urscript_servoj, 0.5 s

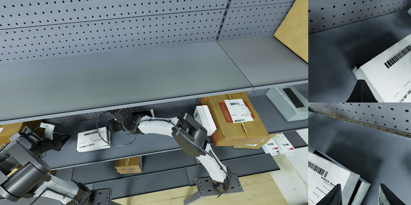R joints 56 128 96 -5 -2 32, 338 205 101, 42 68 -61, 53 -72 -44, 39. L joints 48 93 54 -43 55 64, 291 429 101, 65 -49 -58, -43 -87 25, 0. Camera -96 -7 807, 62 -4 -78, -10 -99 -2
servoj([0.9785, 2.2399, 1.6823, -0.0950, -0.0263, 0.5615]) # right
rq_move(155) # right
servoj([0.8386, 1.6317, 0.9338, -0.7564, 0.9529, 1.1101]) # left
rq_move(255) # left

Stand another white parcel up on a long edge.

servoj([0.9975, 2.2641, 1.6983, -0.0629, -0.0762, 0.5761]) # right
rq_move(152) # right
